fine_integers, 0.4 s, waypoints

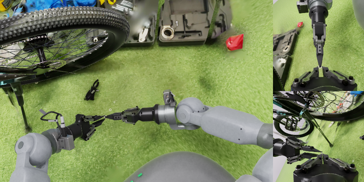R 426 -52 199, 57 79 -23, 29 -46 -84, 2. L 431 -38 203, 0 -77 -64, -77 41 -49, 10. Camera 159 18 1390, 23 -17 -96, -60 -80 0
42551,-5235,19911,-18796,928,-8189,158,43127,-3831,20316,10884,-23170,10844,969

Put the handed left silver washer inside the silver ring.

42496,-5085,20127,-18727,896,-8183,0,43135,-3824,20304,10906,-23164,10841,2186
